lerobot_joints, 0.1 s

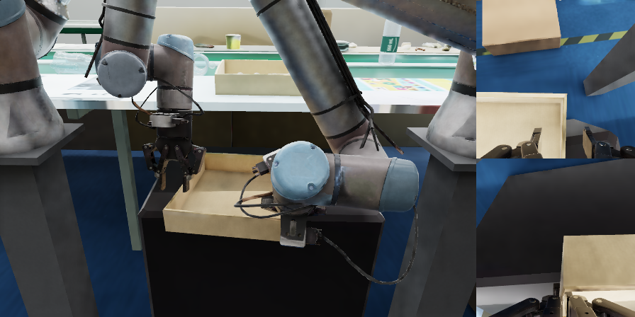R joints 172 -20 143 -213 -136 91, 102 -108 -193, 72 -11 -69, 15 99 0, 6. L joints 16 -48 153 -188 -103 -64, 141 156 -156, -24 3 -97, 15 99 0, 50. Camera -528 1 217, 91 1 -41, 2 -100 1
{"right_j1.pos": 171.5, "right_j2.pos": -20.2, "right_j3.pos": 142.7, "right_j4.pos": -212.8, "right_j5.pos": -136.1, "right_j6.pos": 90.6, "right_grip.pos": 6, "left_j1.pos": 15.9, "left_j2.pos": -48.5, "left_j3.pos": 152.6, "left_j4.pos": -187.8, "left_j5.pos": -103.1, "left_j6.pos": -64.1, "left_grip.pos": 57}

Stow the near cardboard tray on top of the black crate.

{"right_j1.pos": 166.6, "right_j2.pos": -17.7, "right_j3.pos": 142.5, "right_j4.pos": -220.0, "right_j5.pos": -136.0, "right_j6.pos": 83.6, "right_grip.pos": 0, "left_j1.pos": 16.0, "left_j2.pos": -49.6, "left_j3.pos": 153.3, "left_j4.pos": -187.4, "left_j5.pos": -103.3, "left_j6.pos": -64.1, "left_grip.pos": 57}
